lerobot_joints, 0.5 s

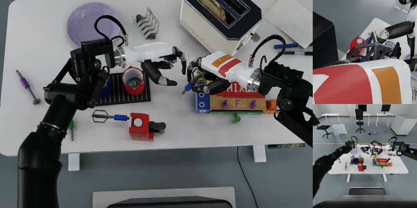R joints 74 -44 15 91 -60 17 -5, 427 -63 294, -24 76 -60, 86 45 23, 16, tips -50 111 194, -57 151 212, -55 106 159, -75 108 152, -96 111 146. L joints -72 6 -27 -30 82 -37 -37, 450 -35 286, -63 -76 -15, 77 -62 -11, 31, tips 34 110 188, 39 174 197, 42 129 142, 58 138 132, 77 146 123. Camera 166 35 1075, 26 -1 -97, -3 -100 0
{"right_j1.pos": 73.5, "right_j2.pos": -44.5, "right_j3.pos": 14.6, "right_j4.pos": 90.6, "right_j5.pos": -60.2, "right_j6.pos": 16.9, "right_j7.pos": -5.2, "right_grip.pos": 16, "right_thumb_x.pos": -49.5, "right_thumb_y.pos": 110.9, "right_thumb_z.pos": 194.2, "right_index_x.pos": -56.7, "right_index_y.pos": 150.6, "right_index_z.pos": 212.4, "right_middle_x.pos": -54.6, "right_middle_y.pos": 106.4, "right_middle_z.pos": 158.7, "right_ring_x.pos": -75.1, "right_ring_y.pos": 107.8, "right_ring_z.pos": 151.8, "right_little_x.pos": -95.5, "right_little_y.pos": 111.3, "right_little_z.pos": 145.9, "left_j1.pos": -71.8, "left_j2.pos": 5.6, "left_j3.pos": -26.7, "left_j4.pos": -30.5, "left_j5.pos": 81.9, "left_j6.pos": -37.5, "left_j7.pos": -37.4, "left_grip.pos": 30, "left_thumb_x.pos": 34.3, "left_thumb_y.pos": 109.7, "left_thumb_z.pos": 188.5, "left_index_x.pos": 38.6, "left_index_y.pos": 174.0, "left_index_z.pos": 196.9, "left_middle_x.pos": 42.3, "left_middle_y.pos": 128.9, "left_middle_z.pos": 142.0, "left_ring_x.pos": 57.5, "left_ring_y.pos": 137.9, "left_ring_z.pos": 132.0, "left_little_x.pos": 77.0, "left_little_y.pos": 145.7, "left_little_z.pos": 123.0}

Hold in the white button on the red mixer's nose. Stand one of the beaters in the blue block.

{"right_j1.pos": 74.2, "right_j2.pos": -44.2, "right_j3.pos": 12.7, "right_j4.pos": 88.1, "right_j5.pos": -63.6, "right_j6.pos": 17.8, "right_j7.pos": -8.0, "right_grip.pos": 0, "right_thumb_x.pos": -49.7, "right_thumb_y.pos": 110.1, "right_thumb_z.pos": 194.5, "right_index_x.pos": -56.7, "right_index_y.pos": 150.5, "right_index_z.pos": 212.4, "right_middle_x.pos": -54.6, "right_middle_y.pos": 106.4, "right_middle_z.pos": 158.7, "right_ring_x.pos": -75.1, "right_ring_y.pos": 107.8, "right_ring_z.pos": 151.8, "right_little_x.pos": -95.5, "right_little_y.pos": 111.3, "right_little_z.pos": 145.9, "left_j1.pos": -64.2, "left_j2.pos": 16.2, "left_j3.pos": -30.9, "left_j4.pos": -50.3, "left_j5.pos": 74.9, "left_j6.pos": -37.2, "left_j7.pos": -25.8, "left_grip.pos": 36, "left_thumb_x.pos": 34.3, "left_thumb_y.pos": 109.7, "left_thumb_z.pos": 188.5, "left_index_x.pos": 38.7, "left_index_y.pos": 173.1, "left_index_z.pos": 196.7, "left_middle_x.pos": 42.3, "left_middle_y.pos": 128.9, "left_middle_z.pos": 142.0, "left_ring_x.pos": 57.5, "left_ring_y.pos": 137.9, "left_ring_z.pos": 131.9, "left_little_x.pos": 77.0, "left_little_y.pos": 145.7, "left_little_z.pos": 123.0}
